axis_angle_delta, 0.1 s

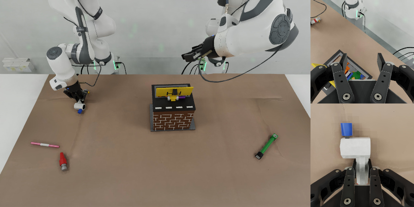R 395 -473 22, 2 2 -100, -17 -99 -2, 25. L 448 100 407, -58 -48 -65, -67 74 6, 60. Camera 1058 -40 876, -60 1 -80, 0 100 1

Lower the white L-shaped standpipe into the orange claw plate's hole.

right position: -0.1 0.1 0.2; rotation: -0.07 0.90 -0.42 0.1; gripper: 0.0
